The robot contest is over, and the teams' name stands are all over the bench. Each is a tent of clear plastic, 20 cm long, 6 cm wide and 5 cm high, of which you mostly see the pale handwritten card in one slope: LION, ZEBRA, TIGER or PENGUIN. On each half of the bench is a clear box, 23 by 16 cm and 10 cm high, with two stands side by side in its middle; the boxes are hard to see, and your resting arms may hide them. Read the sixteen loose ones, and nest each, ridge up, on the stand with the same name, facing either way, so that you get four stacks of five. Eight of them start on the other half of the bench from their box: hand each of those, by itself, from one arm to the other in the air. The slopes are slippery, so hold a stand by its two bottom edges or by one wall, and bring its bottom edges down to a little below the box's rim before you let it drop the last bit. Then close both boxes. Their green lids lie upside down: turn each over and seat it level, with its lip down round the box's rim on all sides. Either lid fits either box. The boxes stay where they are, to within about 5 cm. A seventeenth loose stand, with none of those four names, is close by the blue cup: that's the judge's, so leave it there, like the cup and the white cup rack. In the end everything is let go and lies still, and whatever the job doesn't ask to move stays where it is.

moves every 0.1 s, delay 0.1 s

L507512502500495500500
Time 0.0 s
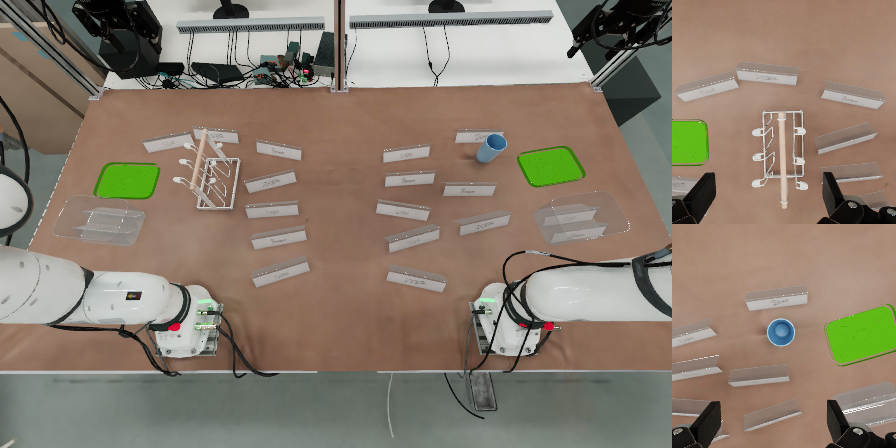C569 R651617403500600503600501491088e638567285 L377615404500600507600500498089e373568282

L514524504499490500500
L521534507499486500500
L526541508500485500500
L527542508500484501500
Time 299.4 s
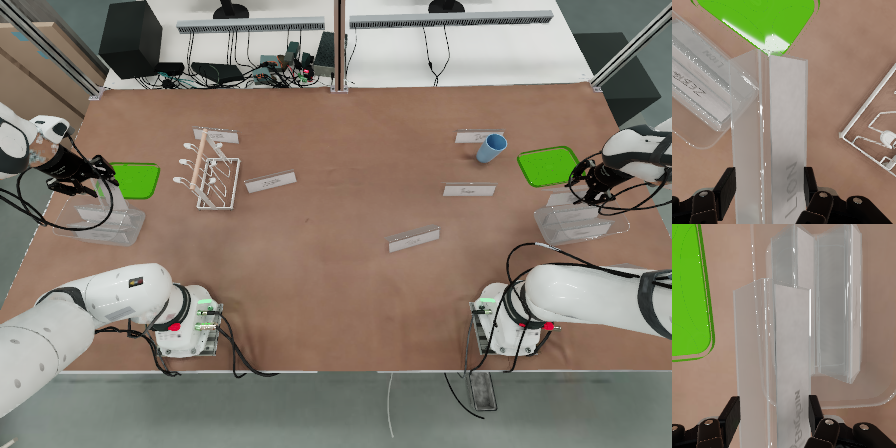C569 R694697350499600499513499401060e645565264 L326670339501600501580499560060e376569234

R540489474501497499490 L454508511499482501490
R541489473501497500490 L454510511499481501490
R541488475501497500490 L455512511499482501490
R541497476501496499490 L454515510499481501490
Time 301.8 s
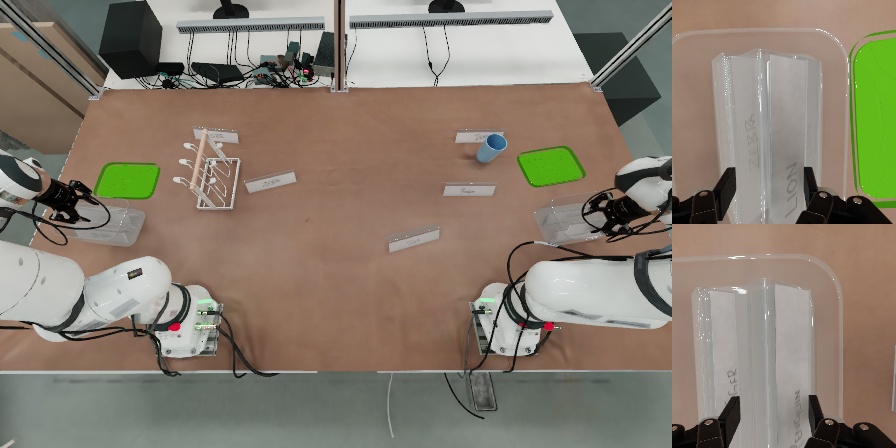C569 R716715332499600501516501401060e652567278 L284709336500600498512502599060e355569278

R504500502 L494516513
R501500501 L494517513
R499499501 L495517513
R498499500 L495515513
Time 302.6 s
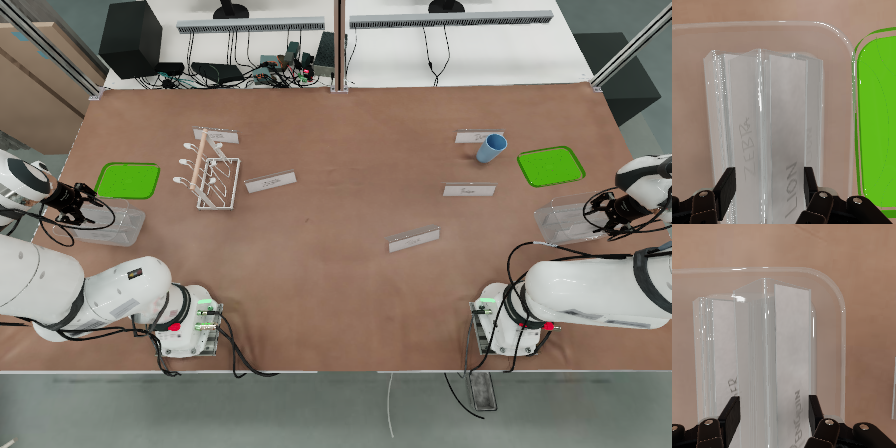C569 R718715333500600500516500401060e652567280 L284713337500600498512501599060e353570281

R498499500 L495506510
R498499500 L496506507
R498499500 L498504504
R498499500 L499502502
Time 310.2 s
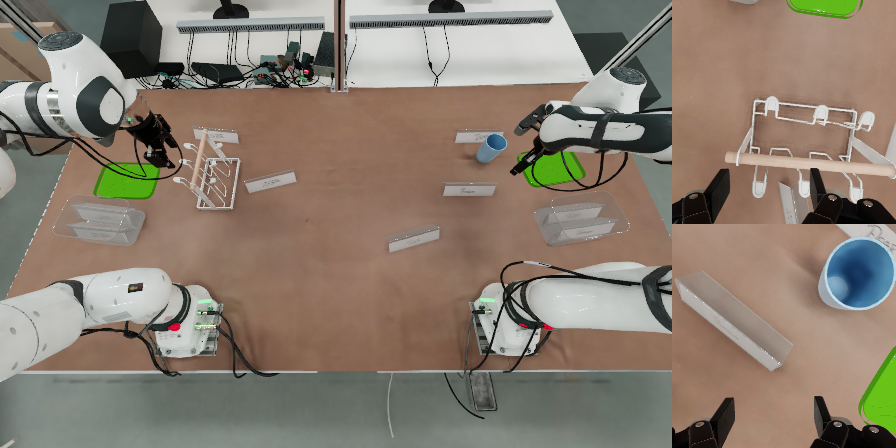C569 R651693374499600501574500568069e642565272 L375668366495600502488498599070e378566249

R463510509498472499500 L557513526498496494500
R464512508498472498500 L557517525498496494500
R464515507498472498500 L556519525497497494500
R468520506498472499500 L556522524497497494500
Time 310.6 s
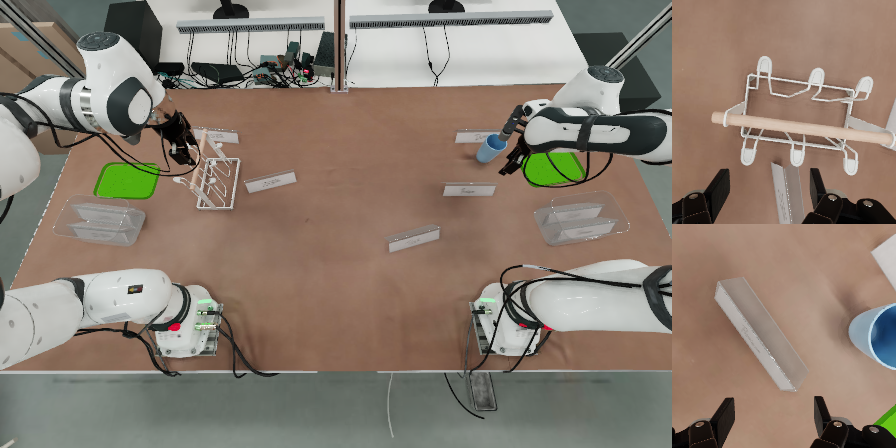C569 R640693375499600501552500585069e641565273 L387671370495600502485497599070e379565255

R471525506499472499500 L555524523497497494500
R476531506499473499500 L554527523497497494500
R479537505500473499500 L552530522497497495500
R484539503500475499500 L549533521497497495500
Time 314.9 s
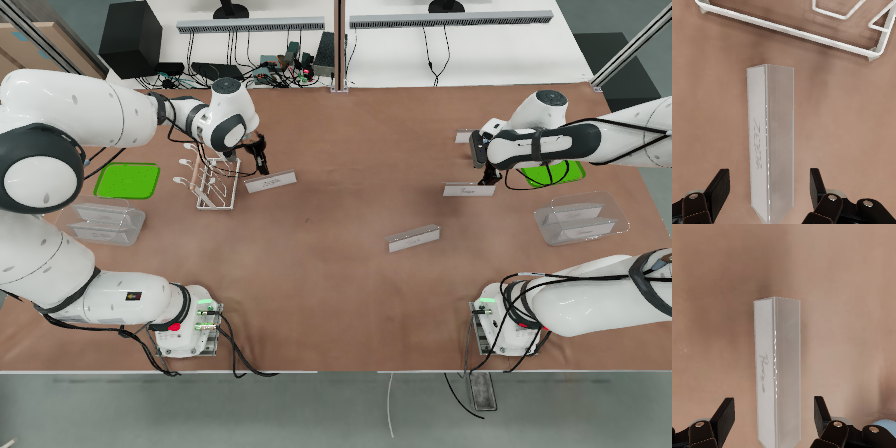C569 R627710376500600500499500600069e634567286 L430710385500600500473500596070e381576300

L499501497
L500501498
hold
hold
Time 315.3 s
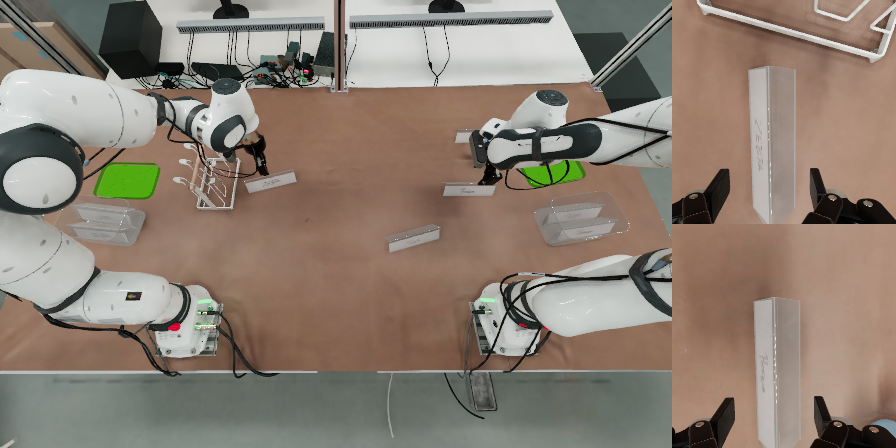C569 R627710376500600500499500600069e634567286 L429710385500600499473500596070e381576300

hold
hold
R500515499500500500519 L501515499500500499519
R501529499500501500519 L502529498500500499519
R501542499500500500519 L502542498501500499519
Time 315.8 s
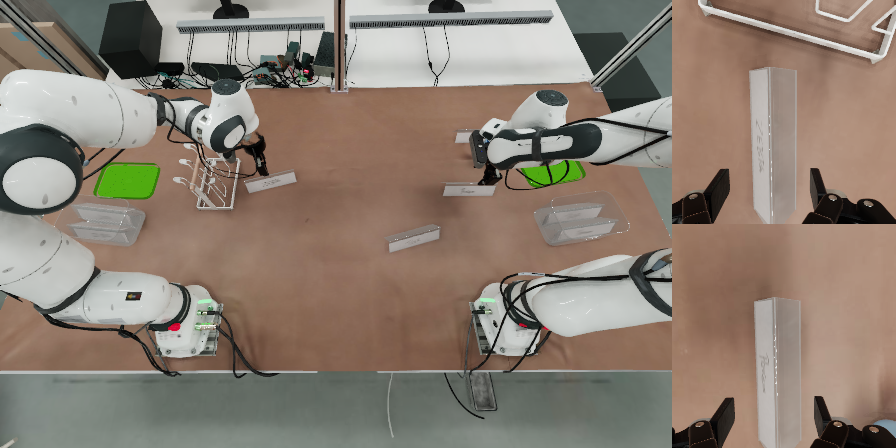C569 R627710376499600499500501600075e634567287 L429711384500600499473501596077e381576301

R502550502500499499507 L503548500501501499506
R502547504 L504543503
R501543505 L504539505
R501538506 L503533507
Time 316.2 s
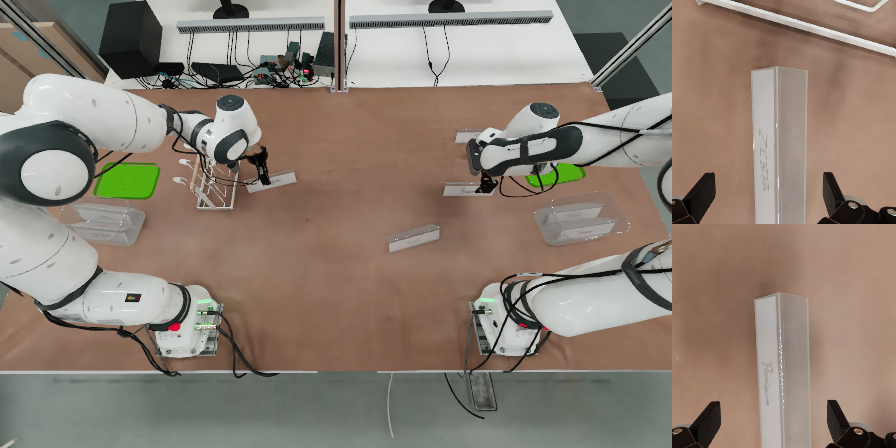C569 R627720374498600499501501600088e631569292 L429721382500600500473500596089e382578305

R501532508 L503528508
R501528509 L503525509
R502525509 L504522509
R502521510 L504518509
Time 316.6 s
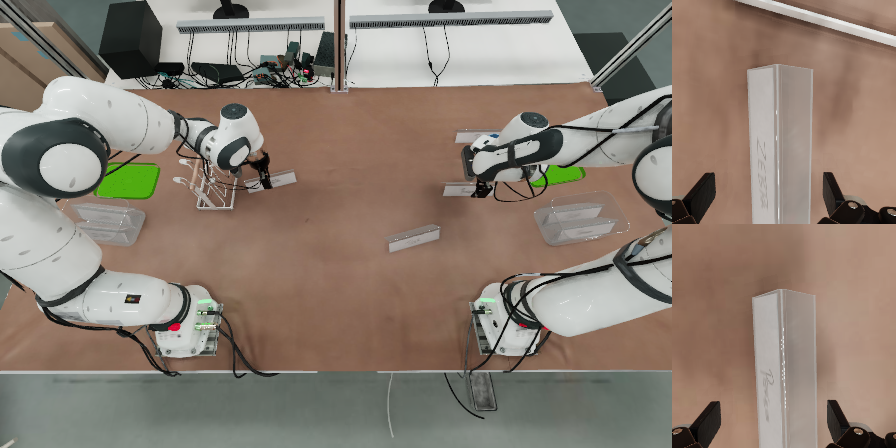C569 R626727373499600498501502600088e628572298 L429727381501600500473501596089e383581308

R503520510 L504517510
R503520509 L504517510
R502521509 L504518510
R502522509 L504519510
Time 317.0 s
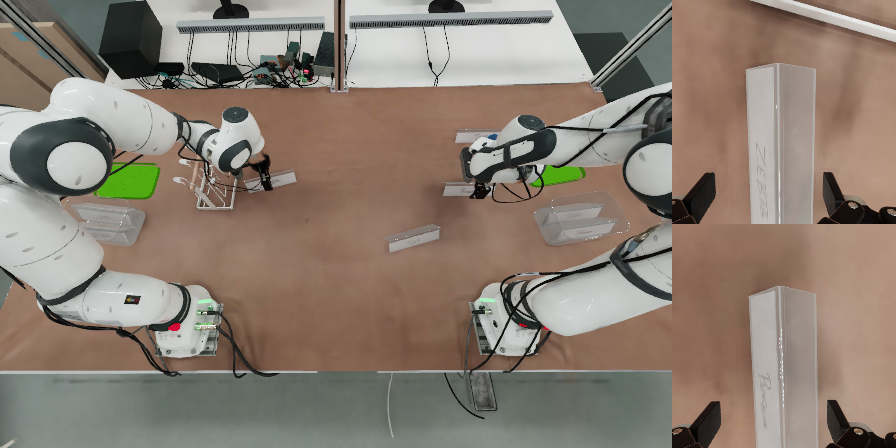C569 R627729373499600499501501600088e627573300 L429730381501600500473501596089e383582310

R502520509 L504517510
R502517509 L504514511
R502514509 L504512511
R502512509 L504510511
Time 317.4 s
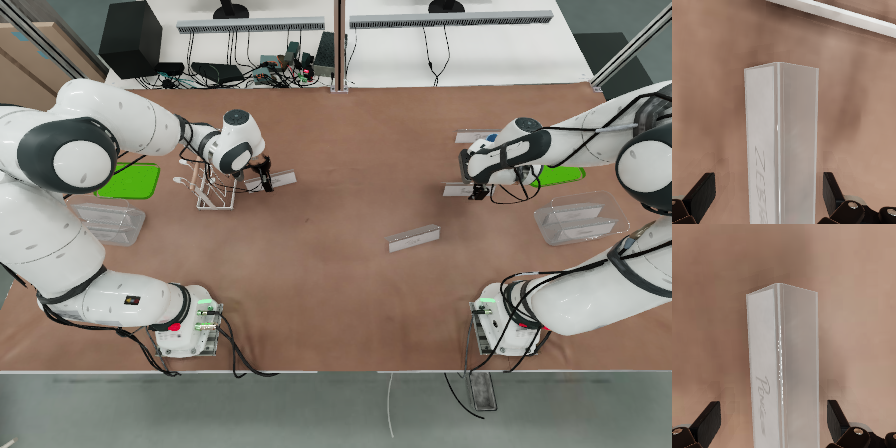C569 R627732374499600499501501600088e626574303 L429732381501600499473501596089e384583311

R502511507 L504510511
R502509504 L504510510
R501505502 L504509509
L503508506
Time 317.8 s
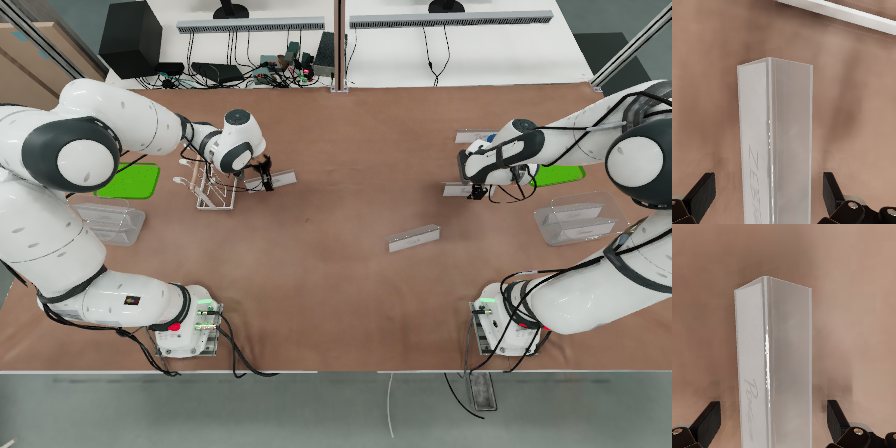C569 R627735376500600499500501600088e625576306 L429733382500600500473500596089e384584312

R499498500 L502504503
R499497499
R499497498 L499498500
R499497498 L499497499
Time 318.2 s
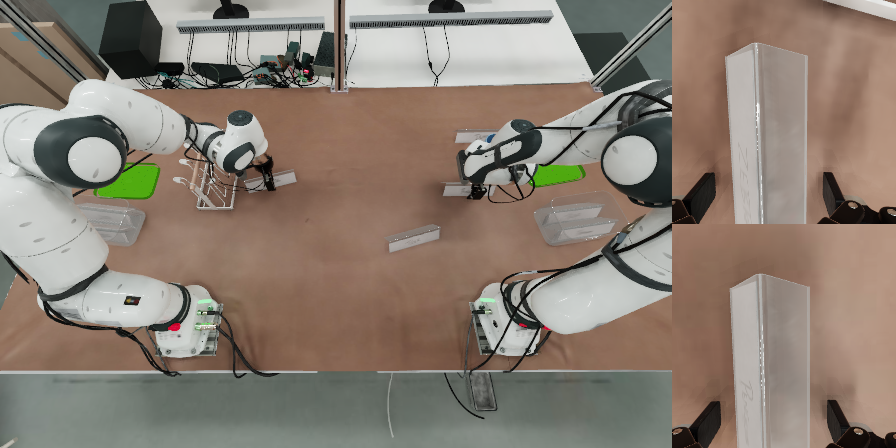C569 R627735376500600499499501600088e625577307 L430735384501600500474500596089e384586315

R499497498 L499497499
R499497498 L499497498
R499497498 L498497498
R499497498 L498497499
R499497498 L498497499
R499497498 L498497499
R499497498 L498497498
R500498498 L499498498
R500498497 L499499497
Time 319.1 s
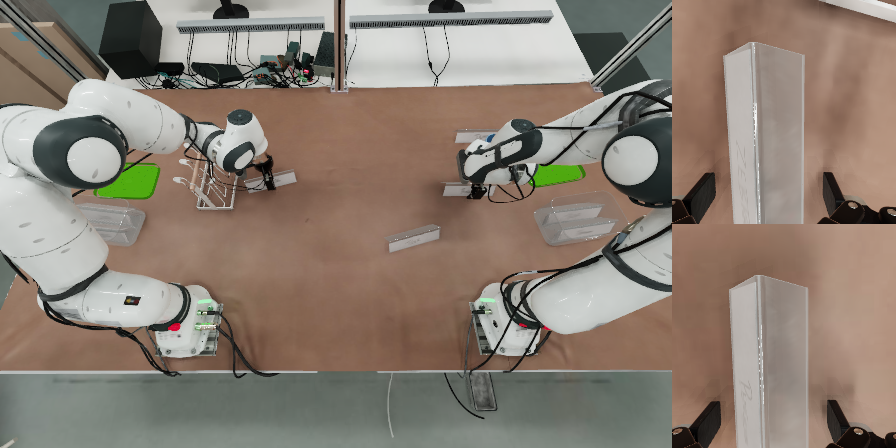C569 R627735376500600499499501600088e625577306 L430735385501600501474500596089e384586314

R500499496 L498500496
R500500497 L498500496
R500500498 L499500497
hold
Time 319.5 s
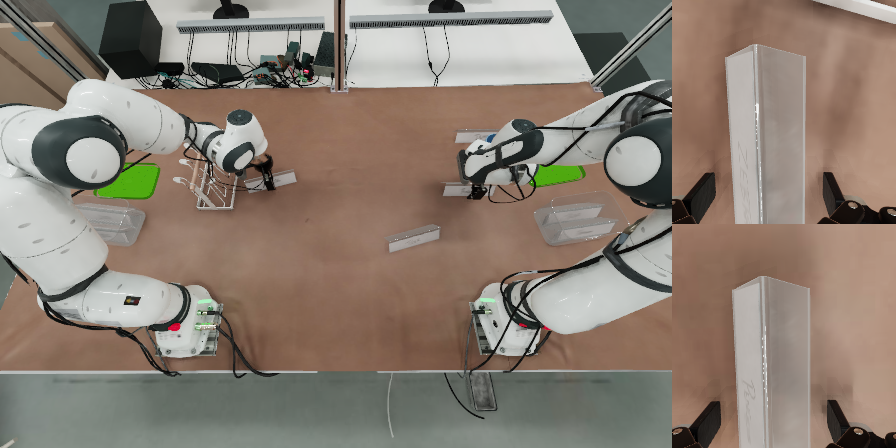C569 R627734376500600499500501600088e625576306 L430735384501600500474500596089e384586314

hold
hold
hold
R500500500500500500460 L500500500499499500460
R500500500500500500460 L500500500499499500460
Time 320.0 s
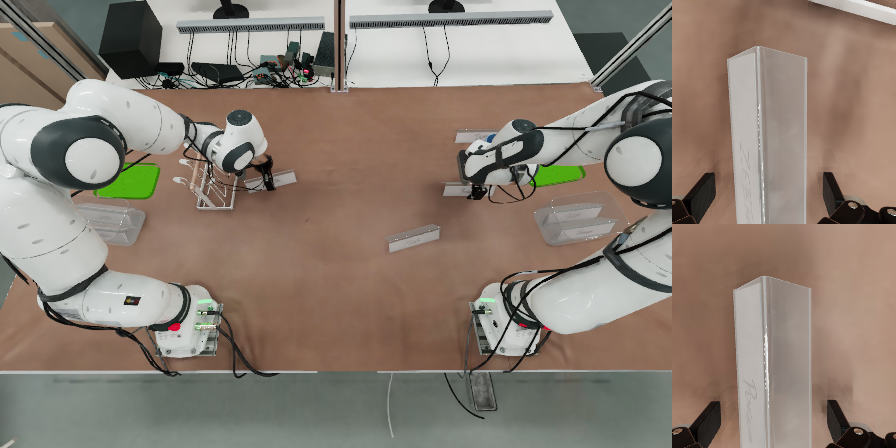C569 R627734376500600499500501600088e625576306 L430734384501600500474500596089e384586314

R500500500500500500460 L500500500499499500460
R500500500500500500460 L500500500499500500460
R500500499500500500460 L500500500500500500460
R500501499500500500460 L501500500500500500460
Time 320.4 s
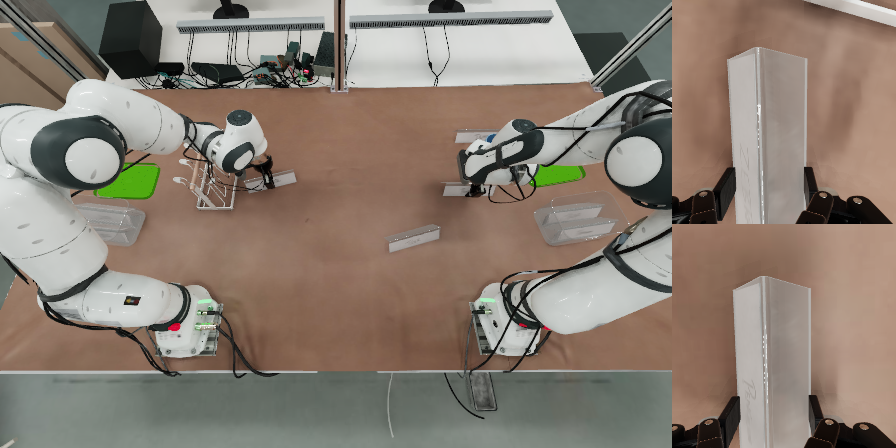C569 R627734376500600500500500600060e625576306 L430735384500600500473500596060e384586314

R500501500500500500460 L501500500500500500460
hold
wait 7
R500487500 L500478501
R500474500 L500456501
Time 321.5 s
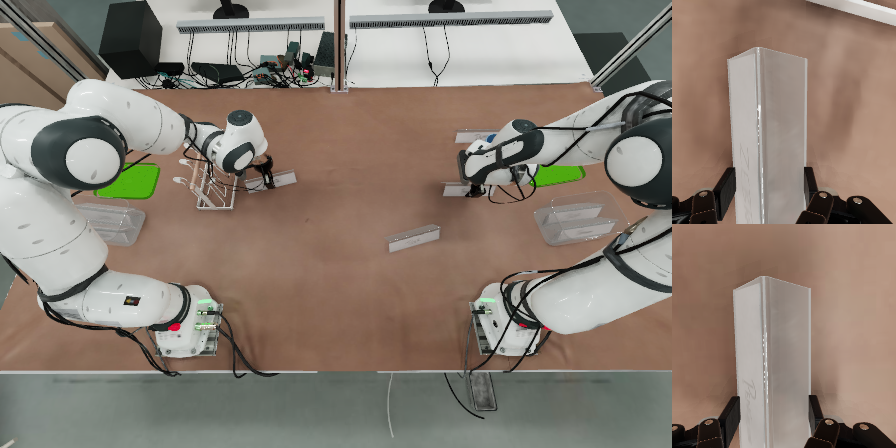C569 R627734376500600500500500600060e626576305 L430734383500600500473500596060e384585313

R500454500 L500436501
R501437499 L501423500
R503426498 L499419498
R504422497501500499490 L497422497
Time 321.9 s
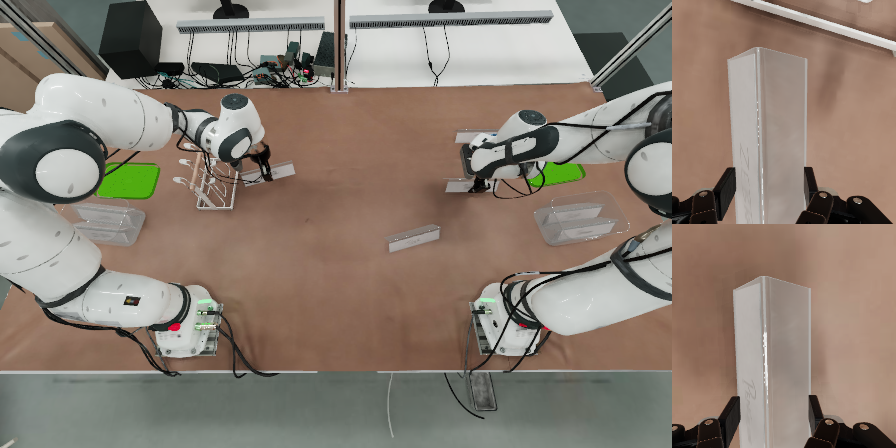C569 R626724376499600499498501600060e629572298 L431718384500600500471500596060e384578304

R516427496501498499490 L496426498
R528434495501497498490 L496429499
R541454496501498498490 L490439501499503499490
R549471497501498497490 L484448503499504499490
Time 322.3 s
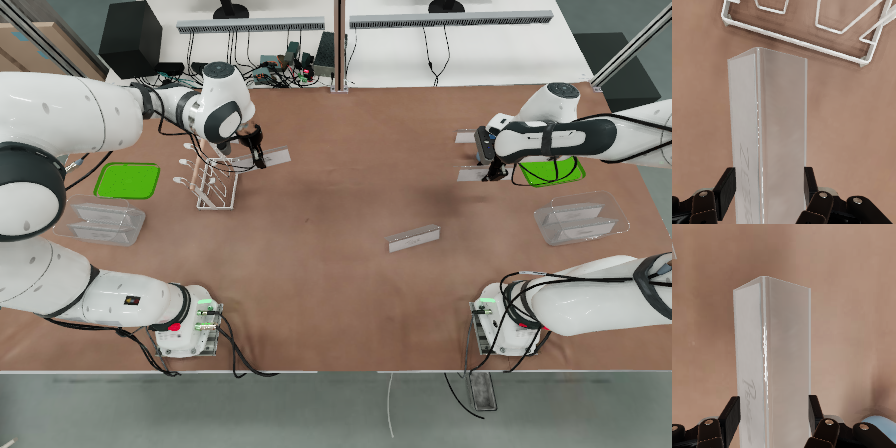C569 R629703376497600499495501600060e636566282 L430694383499600500472499596060e382571289

R553485498500498497490 L480457504500505498490
R554493498500497496490 L474464504500505498490
R554496498499497496490 L468467504500506498490
R554496497500497496490 L465468504500506499490
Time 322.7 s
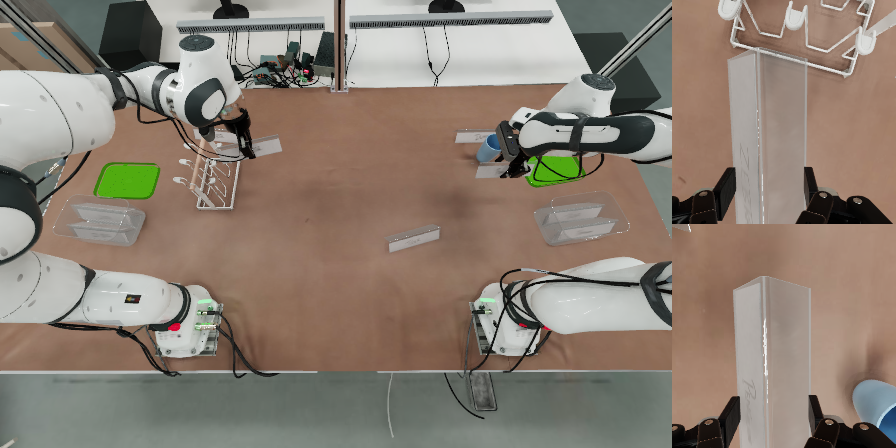C569 R642698375497600500493500600060e641565276 L425680382499600500474500597060e380568280

R554495496500497497490 L460470503500507499490
R555494495500497497490 L458473502500507499490
R554493494500497496490 L457475501500507499490
R554492492500497496490 L454482500500507499490
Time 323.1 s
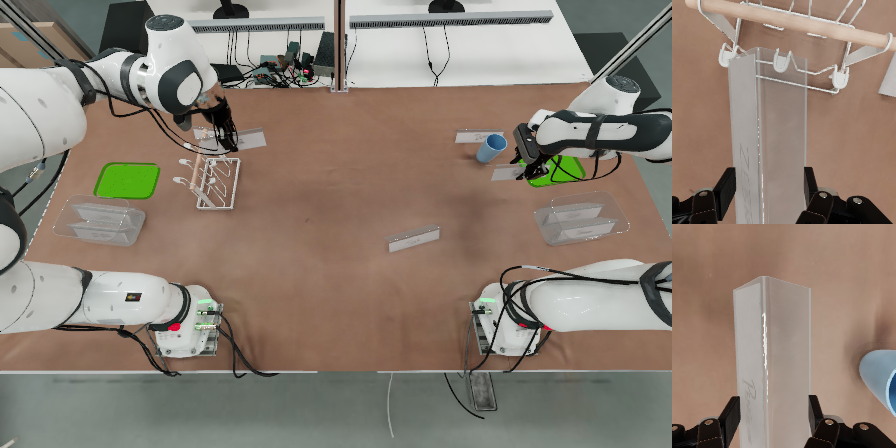C569 R655699374497600500490500599060e643565275 L414671382499600500480500598060e379566273

R554491490500497496490 L452489498500507499490
R553490489500497497490 L451494496500507498490
R553490486500497497490 L449499494501506498490
R552490484499497497490 L448501492501506499490
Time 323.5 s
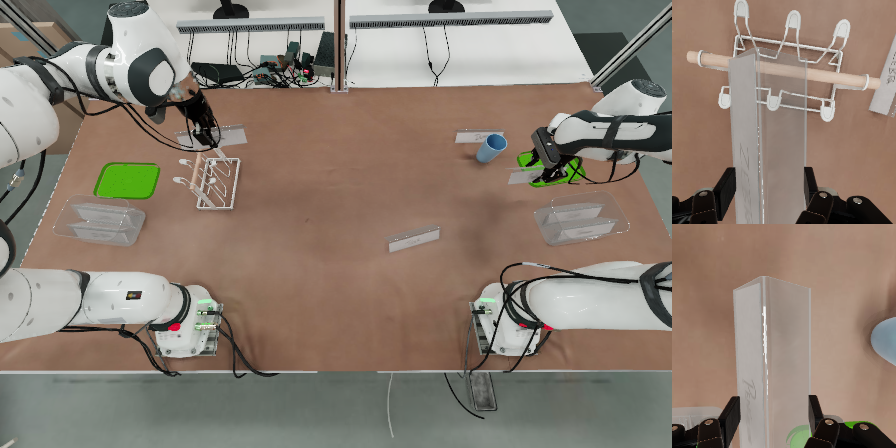C569 R668699371497600500487499599060e645565274 L400666381500600499485501599060e377565268

R551490483499497497490 L449502491501506499490
R550489480499498497490 L450502490501507499490
R550489479500499496490 L450501490501507499490
R549489477500499496490 L450501490501507499490
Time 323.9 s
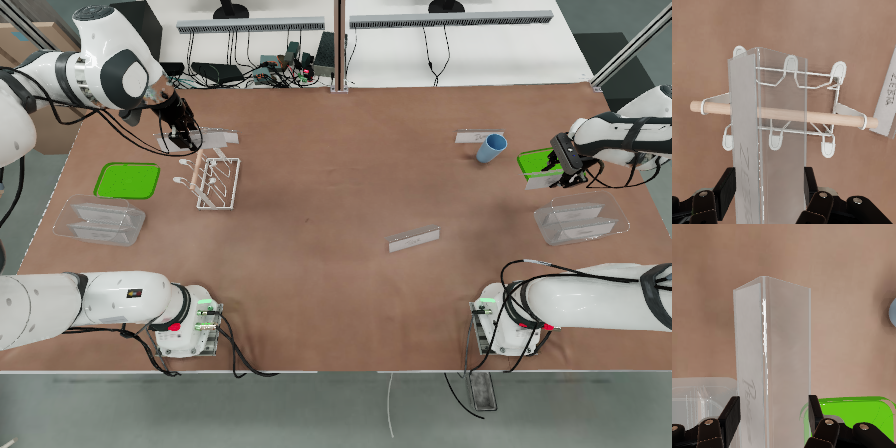C569 R681698366497600500484500599060e647565272 L386666379501600499490501599060e375565264

R547490474500500497490 L450501488501506500490
R545490471 L449501487501506500490
R544491470 L449501487501507500490
R542491467 L448501486501507501490
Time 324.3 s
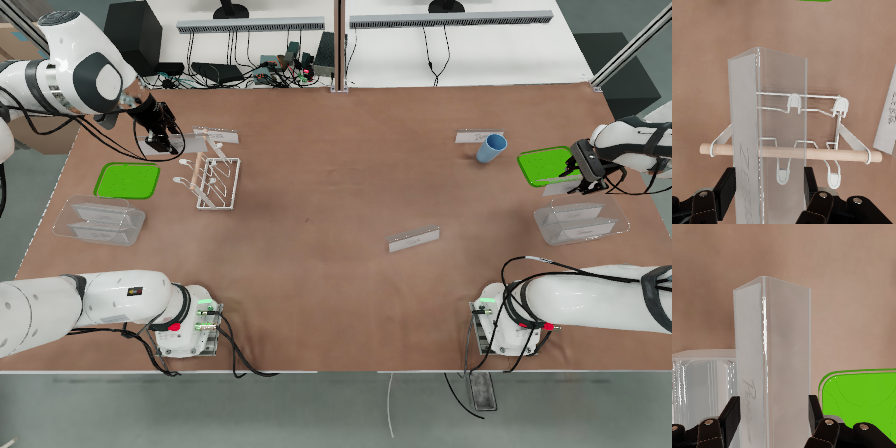C569 R693697359497600500484499599060e649566269 L372666375502600499495501600060e374565260

R541491466499499497490 L448501485501507501490
R539491465499499497490 L448501484501507502490
R538491464 L447501483501507503490
R537491462 L445501482501507503490
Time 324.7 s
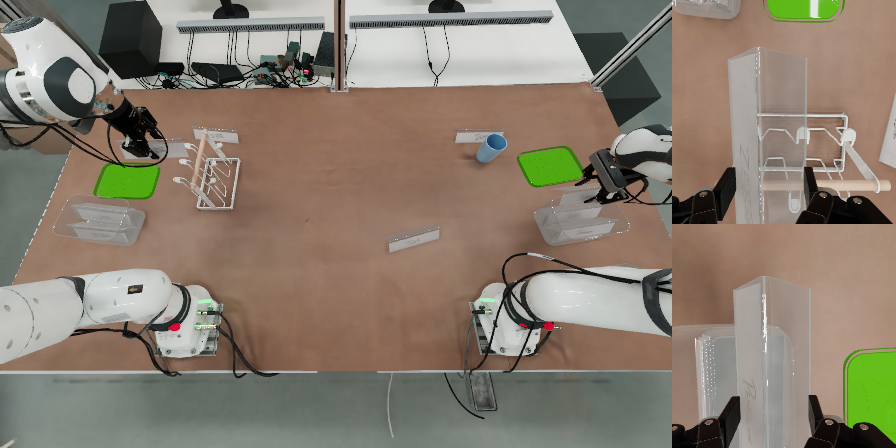C569 R703697351497600500484500599060e650566264 L359666371504600499500501600060e373565257

R536491462 L444500481501507504490
R533499463 L443500481501507504490
R531507466 L443500481501508504490
R529514468 L444500481500508504490
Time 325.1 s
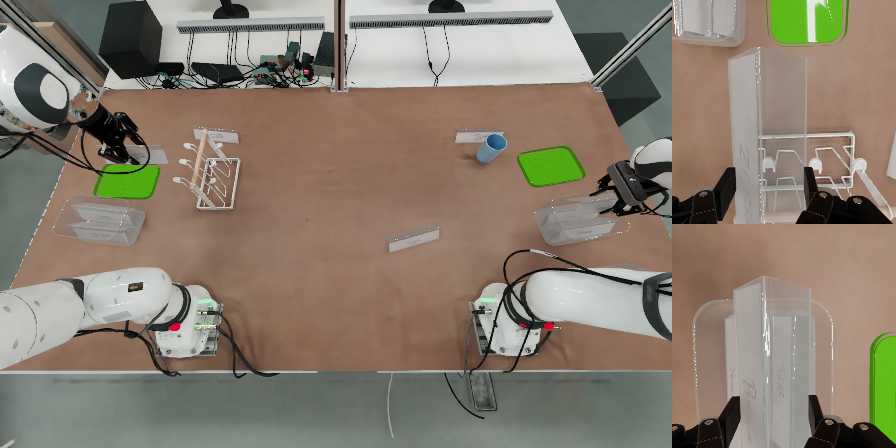C569 R711697341497600500484500599060e651566260 L346666366505600500504500600060e372565254

R524525478500500496490 L444500479500506504490
R520534485499500496490 L445501479500505505490
R517541491498500496490 L445500478500504505490
R516537495497501496490 L446500477500504505490
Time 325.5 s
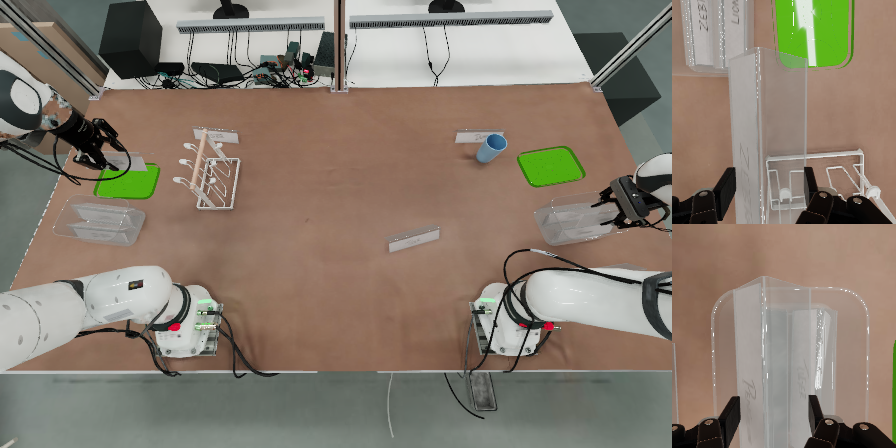C569 R714703334495600503483496599060e652566260 L332667361505600500508499600060e371565252

R519529497496501495490 L446500476500503504490
R520522497495501494490 L446500475499503504490
R520515498496500495490 L446500473499503504490
R519511498497500495490 L446500473499503505490
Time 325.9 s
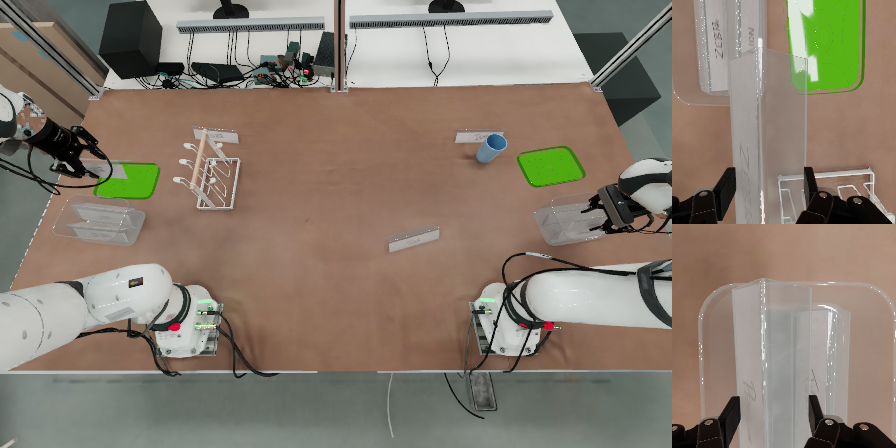C569 R713712333495600502484497599060e652566270 L319667354505600501508499600060e370566251

R519508498497500495490 L447500473499503505490
R519506498498501495490 L449506474499503505490
R518503499498501496490 L450513474499503505490
R517502500498501496490 L451518475499503505490
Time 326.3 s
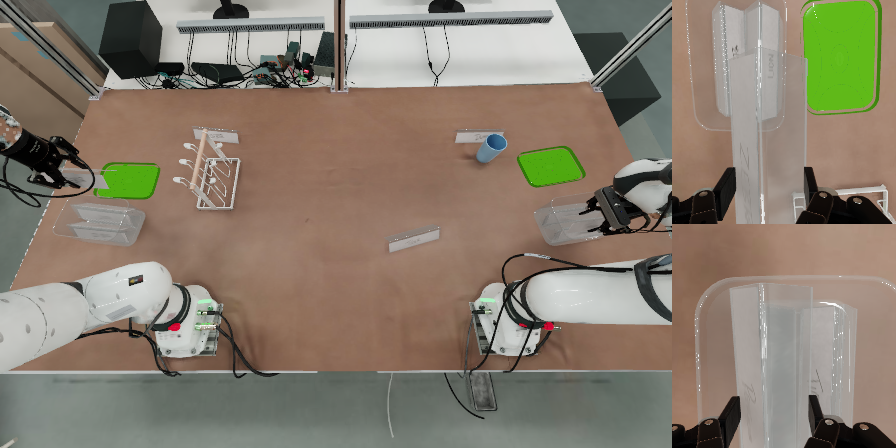C569 R714714333496600501484498599060e652567274 L308668346505600501509499600060e369566251

R516501500498500496490 L453528477499503505490
R516501500498500496490 L455535479499503505490
R515501500498500496490 L456539480498503505490
R512500500498500497490 L456541480498503505490
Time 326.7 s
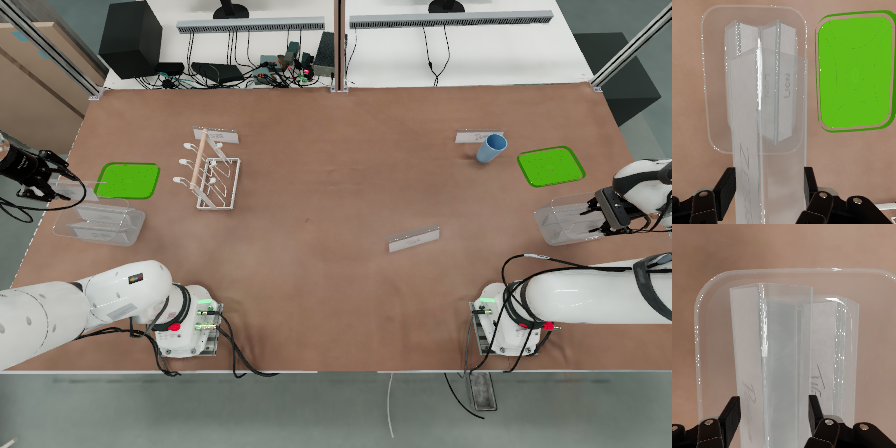C569 R716715333497600501484498599060e652567275 L298674339506600502509497600060e367566251

R508500501 L456541479497503505490
R504499501 L457541479498503505490
L460543480498503505490
L463545482498503504490
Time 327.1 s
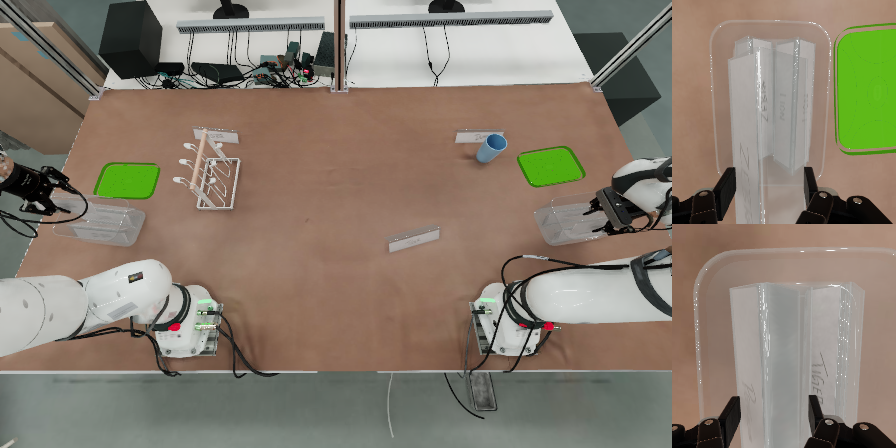C569 R719715333500600500483500599060e652567278 L290685333505600501509498600060e364566257

R498499499 L467546484498502504490
R498499499 L473547489499502503490
R498499499 L479545493500502503490
R498499500 L483541496500502502490
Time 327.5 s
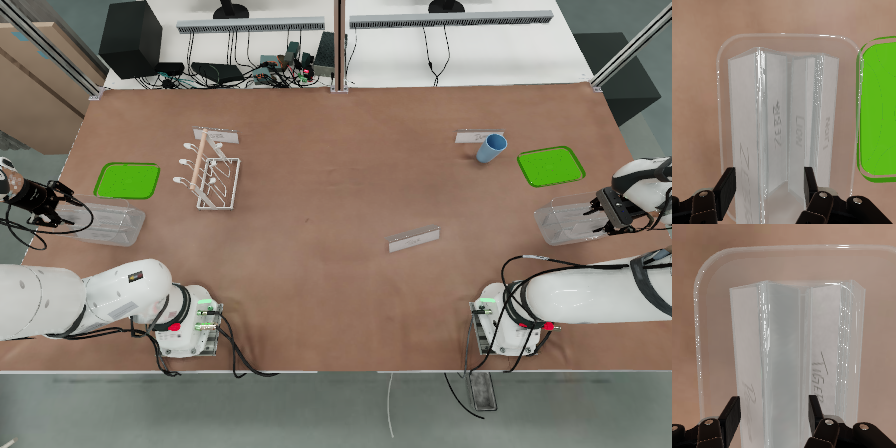C569 R719715333500600499483501599060e652567279 L284697329503600500509499600060e360566264

R497499500 L485535496500502502490
R497499500 L486528497500502502490
R497499500 L486521497500502503490
R497499500 L486517497500502503490
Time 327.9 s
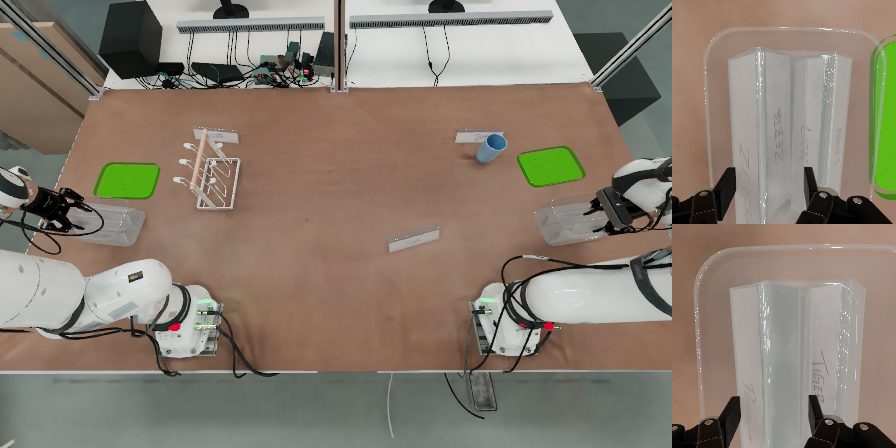C569 R719715333500600499483501599060e652567279 L283706328504600500509500600060e356567272

R497499500 L488515497500502503490
R497499500 L489515497501503502490
R497499500 L489516497501503502490
R498499500 L489517496501502502490
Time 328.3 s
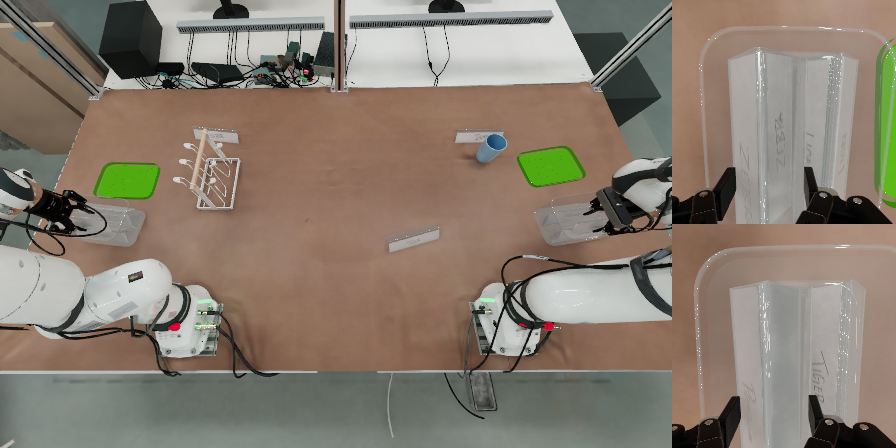C569 R719715333500600499483501599060e652567279 L283709328503600499509500600060e355568274

R498499500 L488517496500502502490
R498499500 L488514496500502503490
R498499500 L488511496500502503490
L489508497500502503490
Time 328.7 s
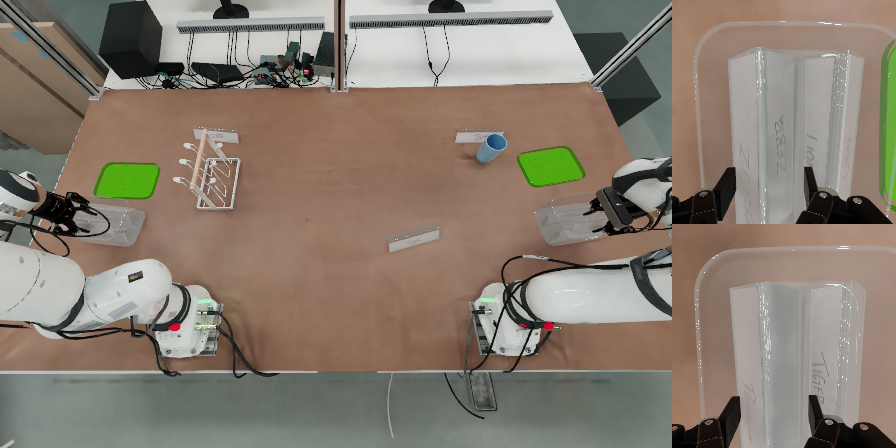C569 R719715333500600499484501599060e652567278 L283712328503600499509500600060e354569276

L489507497501502502490
L489506498501502502490
L491506497
L494505498
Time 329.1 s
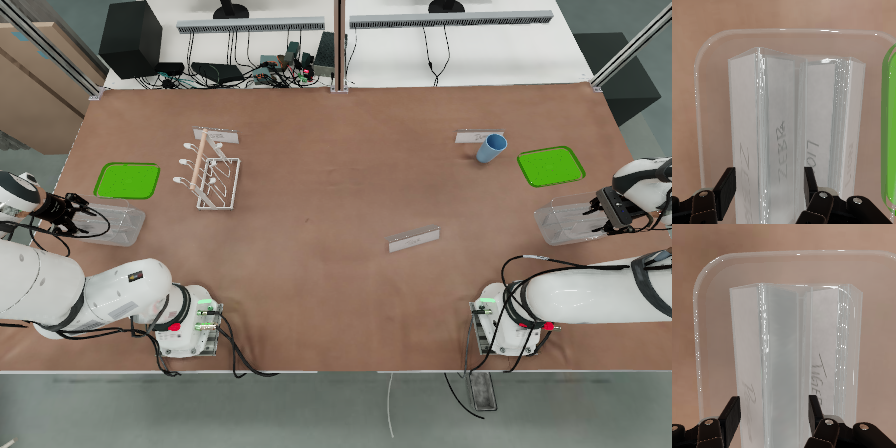C569 R718715333499600500484500599060e652567278 L281713327502600500510500600060e354569277

L498503501
L500501503
L500499503
L500498502
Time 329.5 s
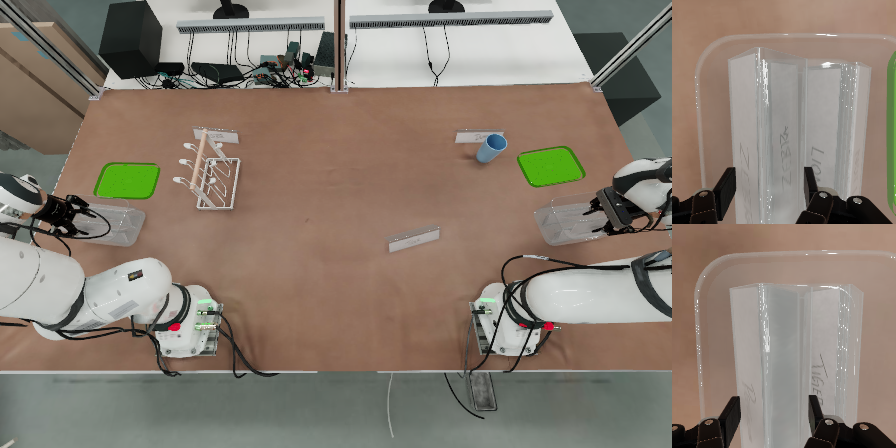C569 R718715333499600500484500599060e652567277 L280714327501600500511500599060e353569278

L499498500
L499498500
L499498500
L499498501
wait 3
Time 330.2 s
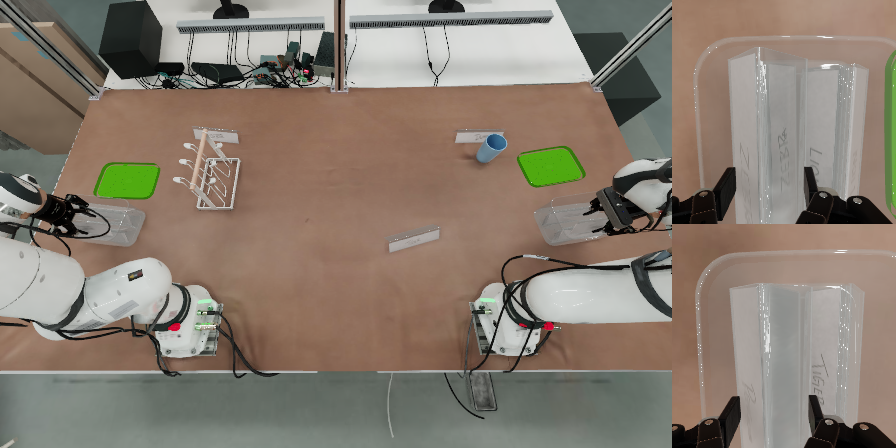C569 R718715332500600500484500599060e652567277 L280714327501600500511500599060e353569278

hold
hold
R500500501500500500514 L501500500500500500514
R500500501500500500509 L501500500500500500510
R500500501500500500509 L501500500500500500510
